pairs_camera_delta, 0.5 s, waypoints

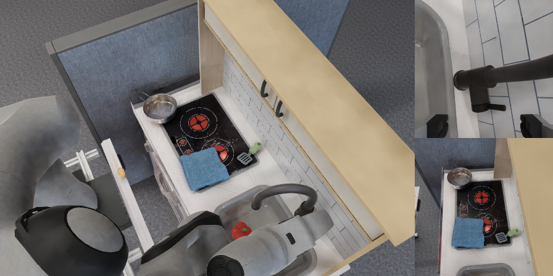R 215 207 823, 66 -9 74, 60 -53 -60, 66. Camera 893, 0 -50 -86

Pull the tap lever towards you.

position x=+24 y=-2 z=+27 rotation rx=-0.1 ry=+0.0 rz=+0.5 grip=+1
